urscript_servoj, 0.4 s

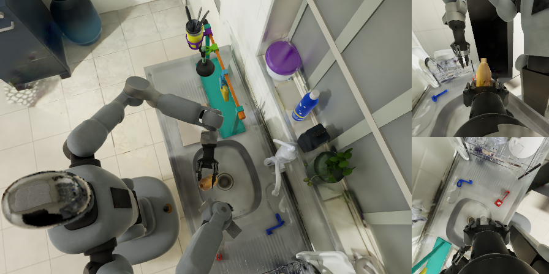R joints -103 -68 60 113 -126 16 42, 428 -150 200, 14 2 -99, -89 -44 -13, 25. L joints 17 -45 34 -81 -43 -14 75, 392 -13 161, -35 -89 -30, -89 42 -20, 53. Camera 347 -166 1444, 8 28 -96, 96 -29 0
servoj([-1.8023, -1.1904, 1.0400, 1.9765, -2.1919, 0.2853, 0.7333]) # right
rq_move(192) # right
servoj([0.2972, -0.7937, 0.5946, -1.4200, -0.7443, -0.2419, 1.3071]) # left
rq_move(121) # left

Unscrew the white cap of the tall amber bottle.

servoj([-2.0610, -1.1778, 0.9557, 1.7568, -2.0878, 0.3627, 0.6714]) # right
rq_move(255) # right
rq_move(224) # left
